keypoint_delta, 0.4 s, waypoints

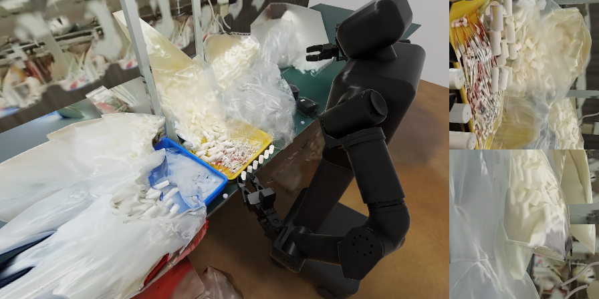R 428 547 1239, -93 27 25, 26 0 96, 94. L 78 748 565, -37 1 93, 93 0 37, 29. Camera 765, 0 72 69, 100 0 0

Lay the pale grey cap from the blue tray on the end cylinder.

L501416487499575488492574481
